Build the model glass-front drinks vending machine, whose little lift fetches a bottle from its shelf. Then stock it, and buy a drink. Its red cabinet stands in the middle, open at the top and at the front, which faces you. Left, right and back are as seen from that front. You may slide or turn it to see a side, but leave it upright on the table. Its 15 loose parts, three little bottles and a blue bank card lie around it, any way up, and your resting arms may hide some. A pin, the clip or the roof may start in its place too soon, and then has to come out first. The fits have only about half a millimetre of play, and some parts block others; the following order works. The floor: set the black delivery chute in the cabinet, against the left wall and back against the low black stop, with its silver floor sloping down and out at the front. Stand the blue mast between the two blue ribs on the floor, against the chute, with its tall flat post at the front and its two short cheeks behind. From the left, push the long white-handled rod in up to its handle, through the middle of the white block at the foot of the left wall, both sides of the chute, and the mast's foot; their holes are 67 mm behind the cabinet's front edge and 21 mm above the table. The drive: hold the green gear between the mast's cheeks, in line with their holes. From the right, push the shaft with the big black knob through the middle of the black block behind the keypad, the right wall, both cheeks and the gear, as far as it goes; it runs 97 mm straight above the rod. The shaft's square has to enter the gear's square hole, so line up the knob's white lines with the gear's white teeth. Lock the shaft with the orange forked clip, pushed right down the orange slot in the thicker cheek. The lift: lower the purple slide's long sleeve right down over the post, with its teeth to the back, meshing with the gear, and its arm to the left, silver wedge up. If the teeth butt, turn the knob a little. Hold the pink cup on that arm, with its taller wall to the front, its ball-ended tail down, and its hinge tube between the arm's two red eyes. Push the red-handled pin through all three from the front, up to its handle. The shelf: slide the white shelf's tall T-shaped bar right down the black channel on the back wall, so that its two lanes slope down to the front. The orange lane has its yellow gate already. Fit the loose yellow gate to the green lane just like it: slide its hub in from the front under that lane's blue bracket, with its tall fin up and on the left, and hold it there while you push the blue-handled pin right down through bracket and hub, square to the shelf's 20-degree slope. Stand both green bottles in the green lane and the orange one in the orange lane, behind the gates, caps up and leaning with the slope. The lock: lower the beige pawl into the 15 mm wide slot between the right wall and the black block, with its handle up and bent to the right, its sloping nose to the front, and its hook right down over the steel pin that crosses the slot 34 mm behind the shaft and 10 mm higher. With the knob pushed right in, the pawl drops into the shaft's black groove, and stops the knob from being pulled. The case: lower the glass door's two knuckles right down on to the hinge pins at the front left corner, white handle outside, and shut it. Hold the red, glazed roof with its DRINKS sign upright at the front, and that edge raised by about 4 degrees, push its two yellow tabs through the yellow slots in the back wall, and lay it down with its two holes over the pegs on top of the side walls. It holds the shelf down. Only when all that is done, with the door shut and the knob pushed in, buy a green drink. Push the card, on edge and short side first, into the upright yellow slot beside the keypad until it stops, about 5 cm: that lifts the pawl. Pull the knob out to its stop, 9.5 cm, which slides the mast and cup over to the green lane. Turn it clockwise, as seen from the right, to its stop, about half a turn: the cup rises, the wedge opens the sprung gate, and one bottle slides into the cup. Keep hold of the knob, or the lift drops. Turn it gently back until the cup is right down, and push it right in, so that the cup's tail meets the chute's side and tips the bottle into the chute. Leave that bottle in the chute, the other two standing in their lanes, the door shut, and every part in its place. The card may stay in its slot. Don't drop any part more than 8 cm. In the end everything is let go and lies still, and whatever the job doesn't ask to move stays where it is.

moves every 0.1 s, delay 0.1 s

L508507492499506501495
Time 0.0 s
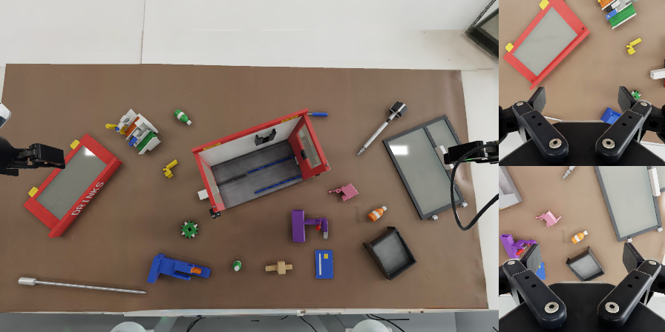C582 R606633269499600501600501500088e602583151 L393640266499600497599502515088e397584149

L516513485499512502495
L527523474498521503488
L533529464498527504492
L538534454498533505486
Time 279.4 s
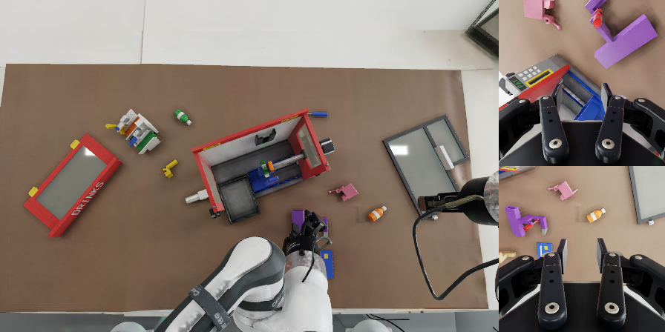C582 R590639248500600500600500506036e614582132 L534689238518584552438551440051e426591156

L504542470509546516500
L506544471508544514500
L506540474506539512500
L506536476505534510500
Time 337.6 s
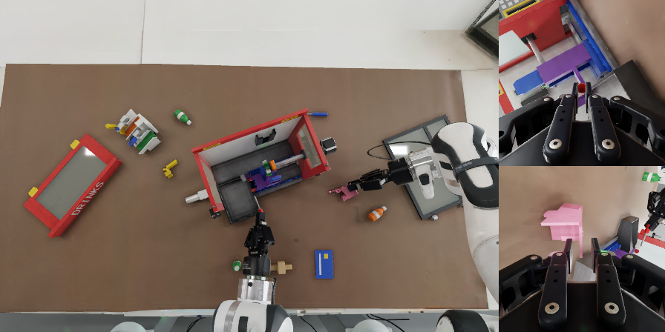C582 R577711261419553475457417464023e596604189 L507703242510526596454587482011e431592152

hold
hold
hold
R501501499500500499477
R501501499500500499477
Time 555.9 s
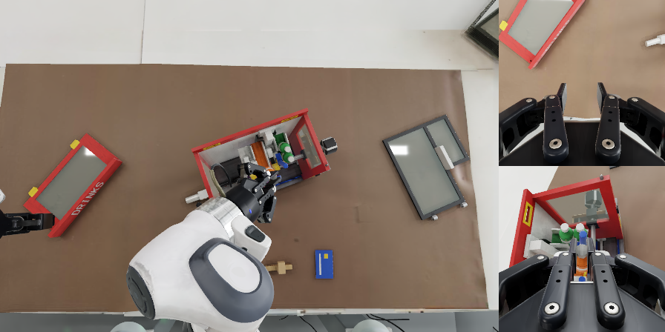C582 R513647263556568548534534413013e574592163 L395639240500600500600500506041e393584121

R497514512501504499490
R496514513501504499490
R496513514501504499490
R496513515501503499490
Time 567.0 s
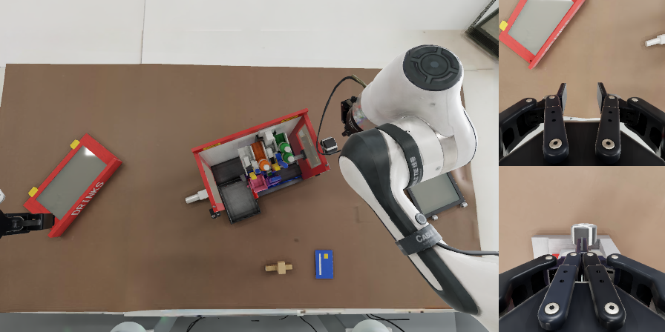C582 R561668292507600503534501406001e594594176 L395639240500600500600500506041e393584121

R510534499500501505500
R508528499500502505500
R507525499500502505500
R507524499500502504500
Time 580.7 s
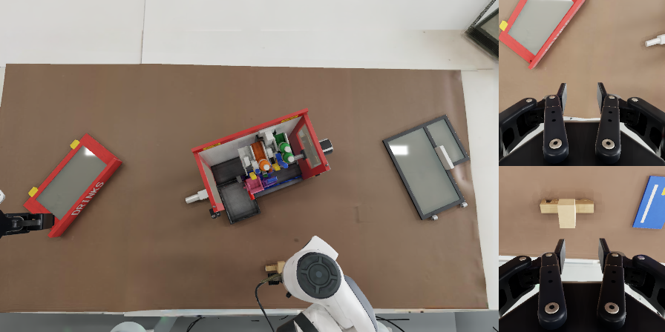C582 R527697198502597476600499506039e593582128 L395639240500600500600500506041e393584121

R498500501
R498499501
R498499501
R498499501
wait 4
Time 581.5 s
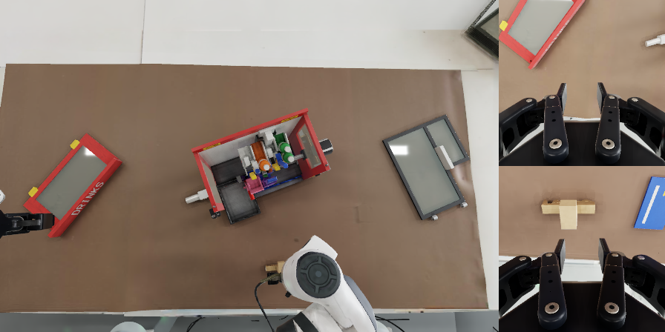C582 R527697198502597476600499506039e593582128 L395639240500600500600500506041e393584121

hold
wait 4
R499502502
R498503504
R498504505
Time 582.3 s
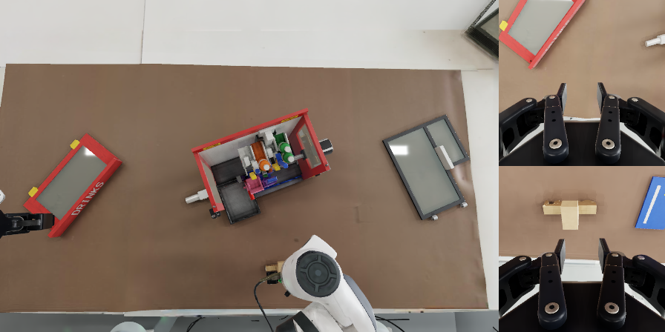C582 R526697198502597476600500505039e593582129 L395639240500600500600500506041e393584121

R497505506
R497505507
R497505507
R498505508
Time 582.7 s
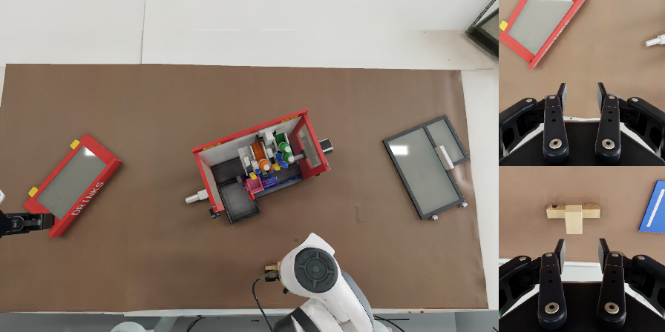C582 R525698199501597476600501505039e592582131 L395639240500600500600500506041e393584121

R498505508
R500505508
R500505509
R500506510
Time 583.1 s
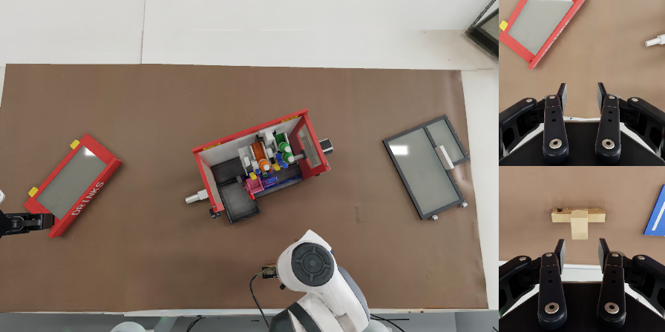C582 R523699200500597475600502504039e592582134 L395639240500600500600500506041e393584121

R501505510
R502506510501499498500
R502507510
R503506509
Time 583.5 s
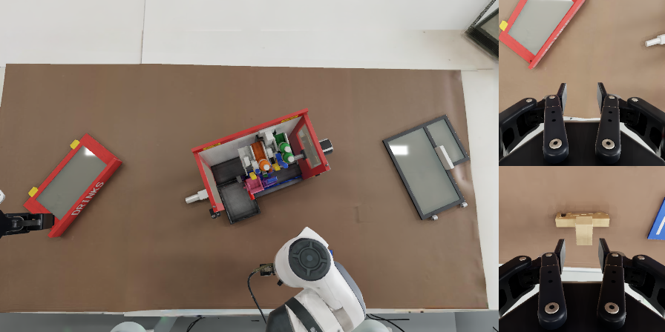C582 R522700202499597475600502504039e591582136 L395639240500600500600500506041e393584121

R504507509
R504507509501499498500
R504509508501499497500
R505510507501499497500
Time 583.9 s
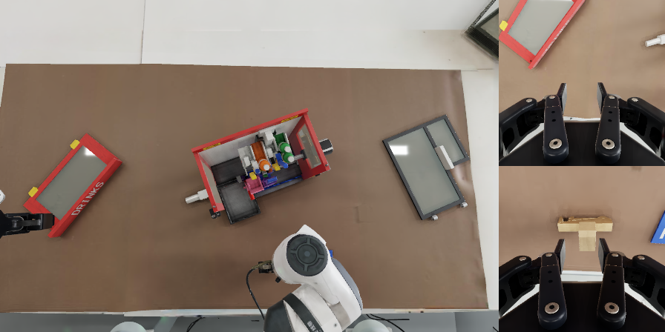C582 R521702203499597474600503504039e590582139 L395639240500600500600500506041e393584121

R505508506502499497500
R505509505502498498500
R506509503502498498500
R507508502502498498500
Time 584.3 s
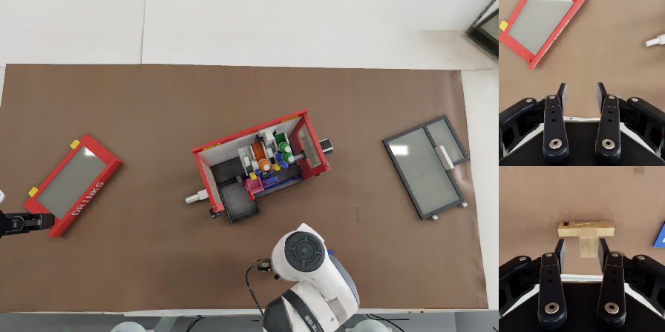C582 R520704203498597474600502503039e590583141 L395639240500600500600500506041e393584121

R507510501502498497500
R508511500502498497500
R508511499502498497500
R508512498502498497500
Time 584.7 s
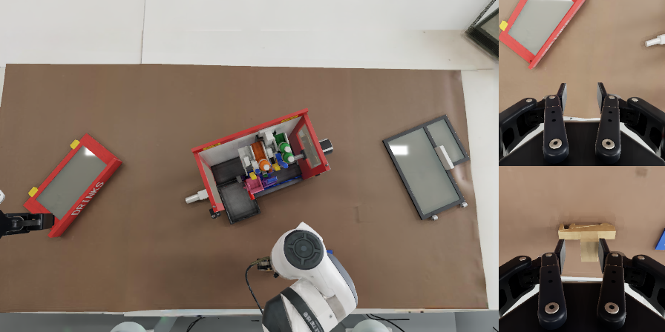C582 R520706204498596473600503503039e589583142 L395639240500600500600500506041e393584121

R508513498502498497500
R508512498503498497500
R508509498503498497500
R508507499503498497500
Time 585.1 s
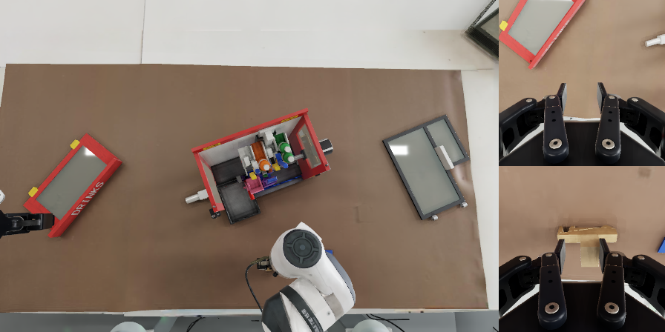C582 R520708203498596473600503503039e589583144 L395639240500600500600500506041e393584121

R508505499503498497500
R508504499503498497500
R508504499502498497500
R509504499502498497500
R509504499502498497500
R509504499502498497500
R509504499502498497500
R509504499502498497500
R507503499502498498500
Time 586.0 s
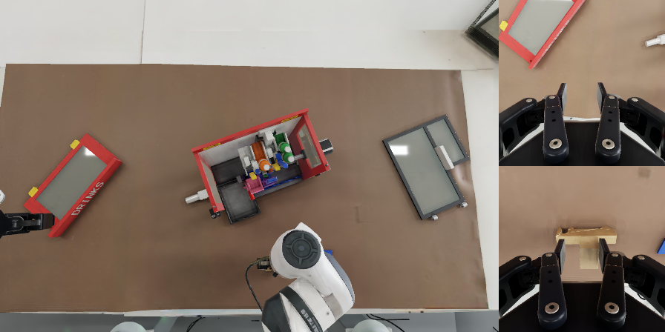C582 R521709203500596474600501504039e589583144 L395639240500600500600500506041e393584121

R505502500
R503500501
R503499501
R503499501
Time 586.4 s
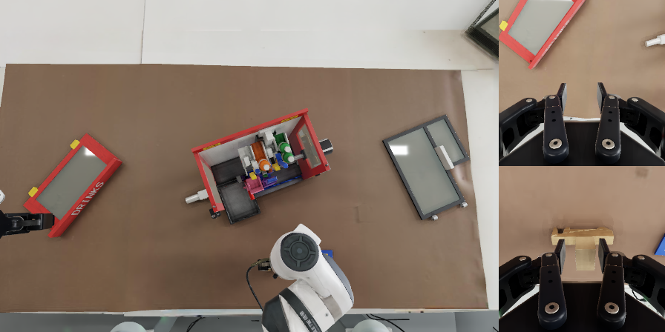C582 R522710203501597474600500505039e588583144 L395639240500600500600500506041e393584121

R503499501
R503499502
R503498502
R503498501
R503498501
R503498501
R503498501
R503498501
R503498501
R502498501
R502498500
R501498500
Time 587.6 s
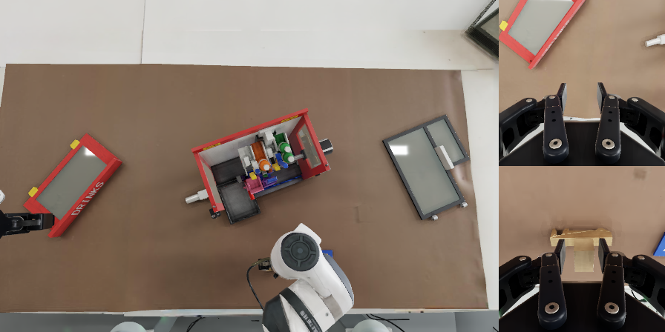C582 R522710203501597475600500505039e588583144 L395639240500600500600500506041e393584121

R501498500
R501498500501500500461
R501498500501500500461
R501498499501500500461
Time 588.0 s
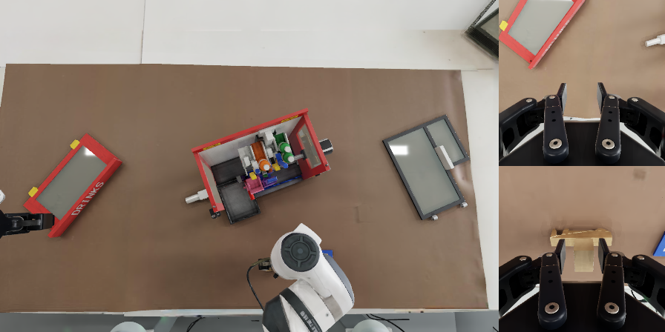C582 R522710203501597475600500505031e589583143 L395639240500600500600500506041e393584121

R501499499500500500478
R501499499500500500480
R501499499500500500480
R501499499500500500480
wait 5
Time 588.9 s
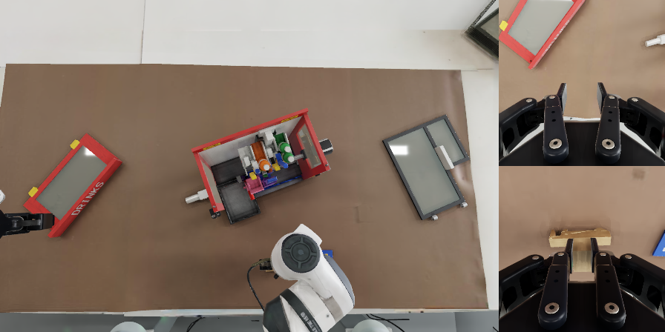C582 R522710203501597475600500505021e589583143 L395639240500600500600500506041e393584121

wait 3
R500485500
R500472500
R514462508500503500490
R527455516499507500490
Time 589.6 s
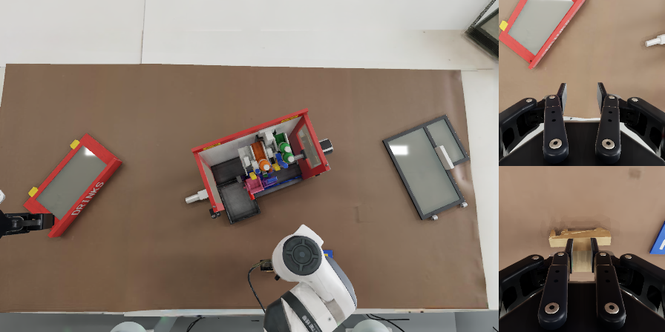C582 R523706203502597477600499505021e590583139 L395639240500600500600500506041e393584121

R543455527498512501490
R554457534498514502490
R558459539497516503490
R557460542497517503490
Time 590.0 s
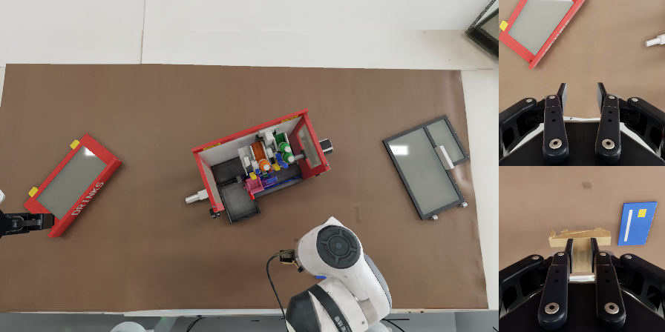C582 R537696211500598478600498492021e593582133 L395639240500600500600500506041e393584121

R554460545497518503490
R551460547497518502490
R549460551497519501490
R548460554497520501490
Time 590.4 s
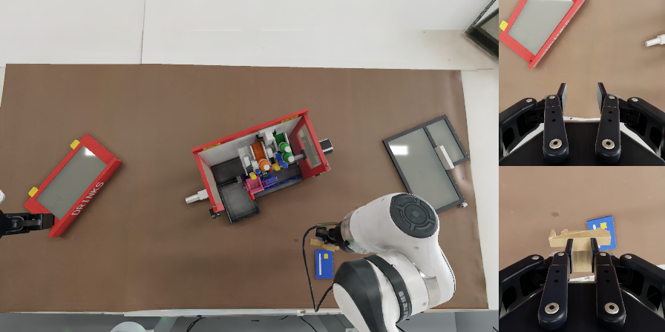C582 R557683226492597479595501470021e596582132 L395639240500600500600500506041e393584121

R541460561497524500490
R535462567496526500490
R524464574495528500490
R517466580494530501490
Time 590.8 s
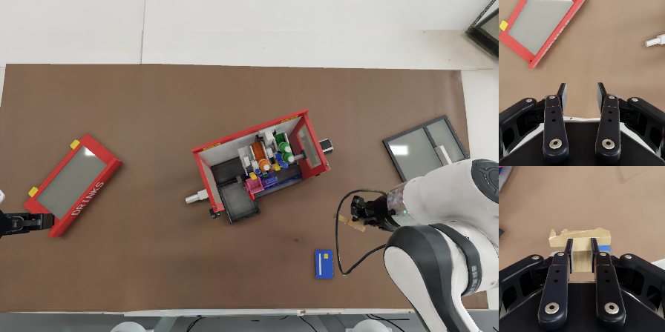C582 R569669242486598484584503446021e597582138 L395639240500600500600500506041e393584121

R502469584494531501490
R489472585494532501490
R472476583494532502490
R460479581494531502490
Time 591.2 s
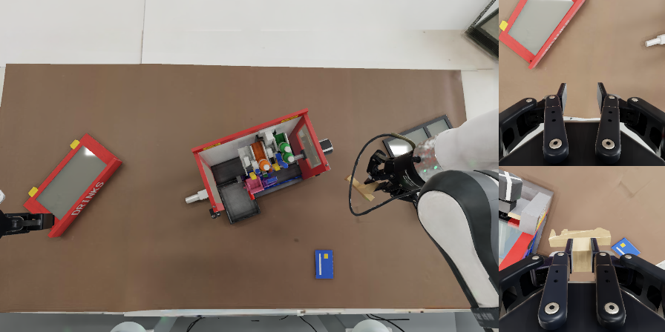C582 R570659262482598489565503424021e598584151 L395639240500600500600500506041e393584121

R446488574494529503490
R437495568494527503490
R443521546495518503490
R454544527495510503490
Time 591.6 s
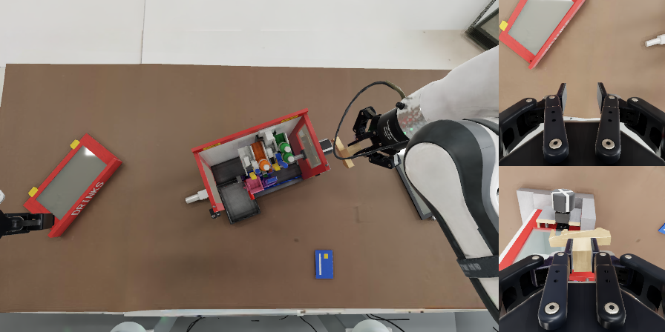C582 R555654282477597494537503407021e596589168 L395639240500600500600500506041e393584121

R467555513496505502490
R476556506497503502490
R484541502498502501490
R489526500
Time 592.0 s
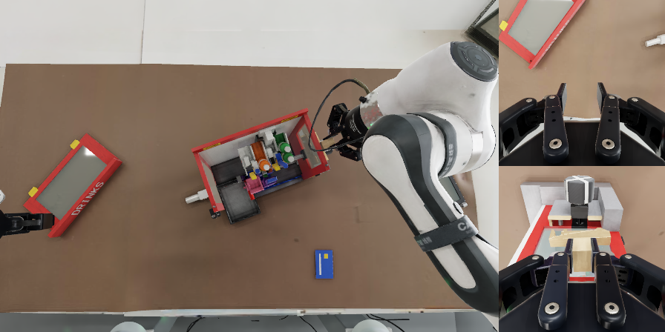C582 R547666285477597493535501406021e594593174 L395639240500600500600500506041e393584121

R493514501
R494509502
R495509502
R495509502
R495509502
R495509502
R495509502
R495509502
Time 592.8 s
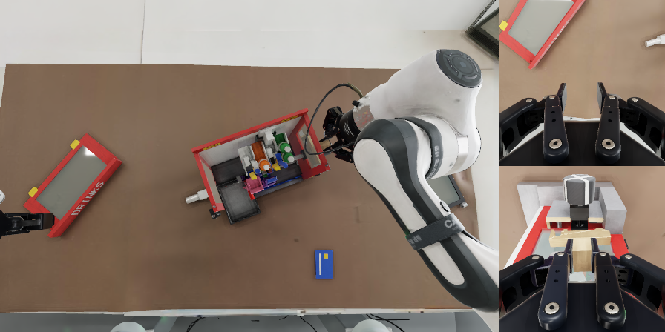C582 R546669285477597492534501406021e594593175 L395639240500600500600500506041e393584121

R495508502
R497506502
R499503502
R500501502
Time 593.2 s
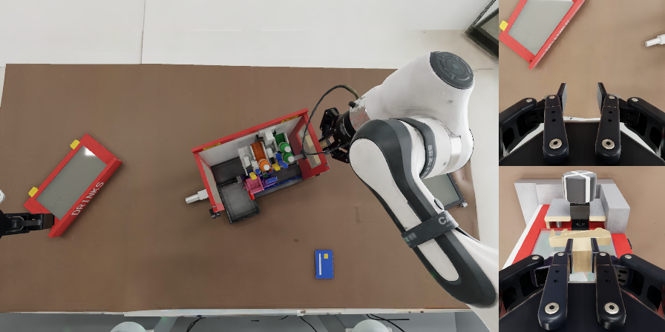C582 R545671285476597492534500406021e594593175 L395639240500600500600500506041e393584121

R501499502
R501498501
R501498501
R501498501
R501498501
R501498501
R500498501
R500498501
R500498501
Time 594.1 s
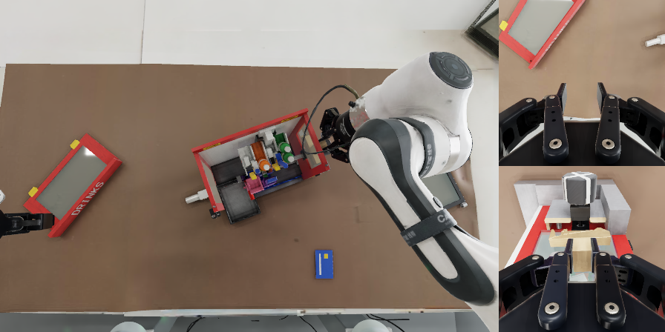C582 R545671285476597492533500406021e594594175 L395639240500600500600500506041e393584121

R500498501
R500498501
R500498501
R500498501
R500498501
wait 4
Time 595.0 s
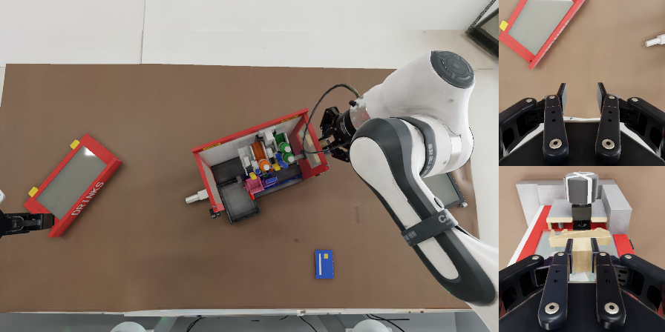C582 R545671285476597492533501406021e594594175 L395639240500600500600500506041e393584121

hold
R499502499499501501490
R499504500499502501490
R499505500
R500506500
R499505500
R499504500
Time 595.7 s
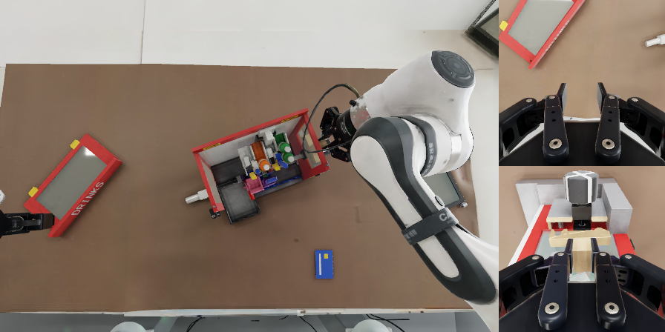C582 R545671285475596492533500405021e594594176 L395639240500600500600500506041e393584121

R499503500
R499503500
R499503500
R500503500
R500503500
hold
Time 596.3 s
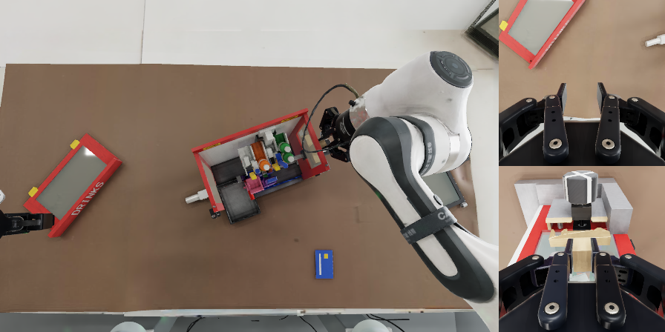C582 R545672285475596491532500405021e594594176 L395639240500600500600500506041e393584121

hold
hold
hold
hold
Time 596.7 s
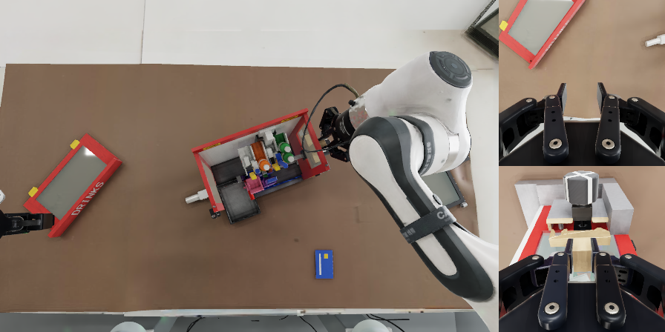C582 R545672286475596492532500405021e594594176 L395639240500600500600500506041e393584121

hold
hold
hold
hold
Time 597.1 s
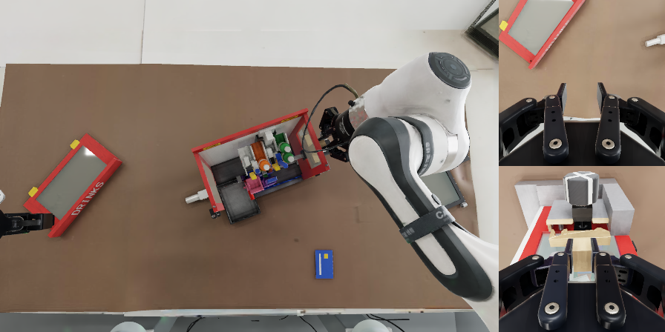C582 R545672286475596492531500405021e594594176 L395639240500600500600500506041e393584121

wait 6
R500502499
R500505499
R500507499
R500509499
R500509499
R499508499
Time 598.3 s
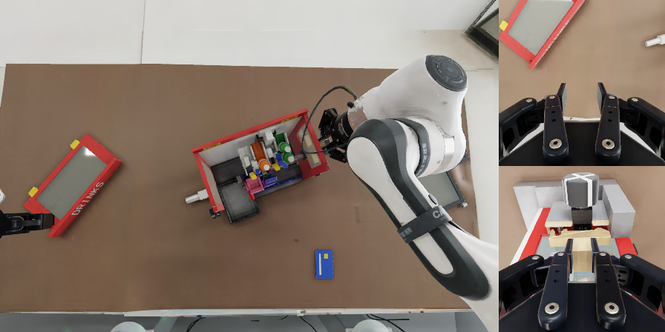C582 R545674285475596492531500405021e594594176 L395639240500600500600500506041e393584121

R499509500
R499509500
R500509500
R500511500
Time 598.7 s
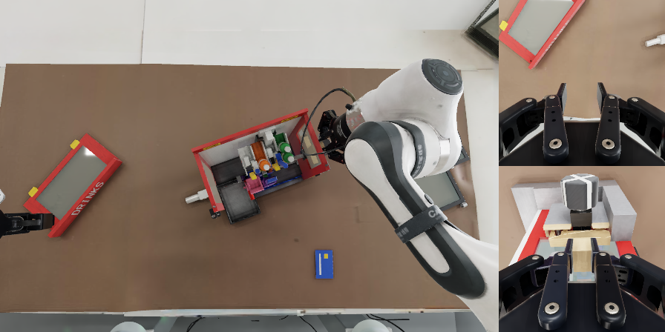C582 R545676285475596492531500405021e594594176 L395639240500600500600500506041e393584121

R500514500
R500516500
R500519500
R500522501
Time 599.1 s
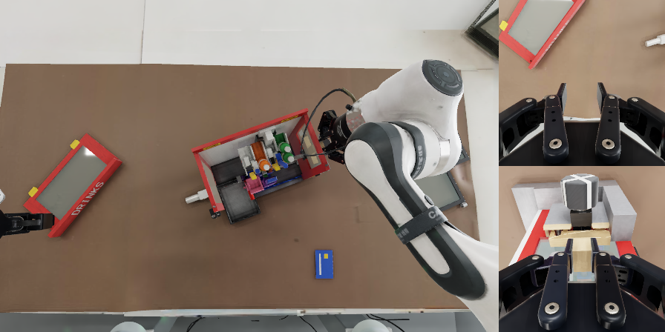C582 R545676285475596492531501405021e594594176 L395639240500600500600500506041e393584121

R499523501
R500500500500500500490
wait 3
R499500501
R497502502
R496503503500499501490
R496505504
